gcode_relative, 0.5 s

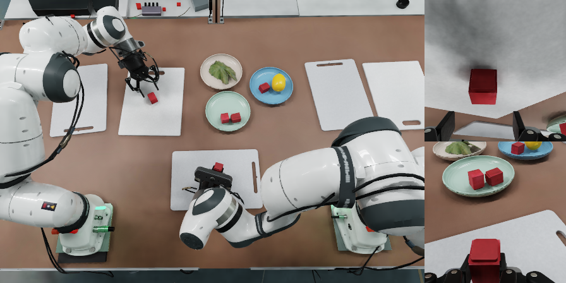R 152 12 82, 72 -23 -65, -30 -95 0, 32. L 512 305 67, -64 -39 -66, 51 -86 1, 67. Camera -92 26 1038, 36 1 -93, -1 -100 -1

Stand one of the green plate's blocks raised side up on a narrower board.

T1 G91 G1 X-12.7 Y2.8 Z-13.3 A-1.0 B-3.7 C-1.2 S0.1
T2 G91 G1 X0.1 Y-0.4 Z-0.1 A0.0 B0.0 C0.0 S67.5
